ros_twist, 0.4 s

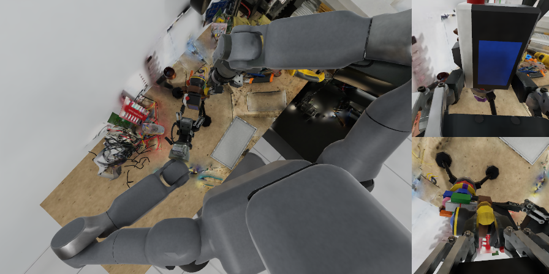R 416 -20 314, 8 27 -96, -95 32 1, 26. L 412 46 243, 80 -55 -23, -56 -83 1, 62. Camera 172 95 1094, 11 -5 -99, -39 -92 0

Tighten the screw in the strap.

right_twist: {linear: {x: -0.002, y: 0.001, z: 0.000}, angular: {x: 0.00, y: 0.00, z: -0.68}}
right_gripper: {position: 0.000}
left_twist: {linear: {x: 0.000, y: 0.000, z: 0.000}, angular: {x: 0.00, y: 0.00, z: 0.00}}
left_gripper: {position: 0.022}
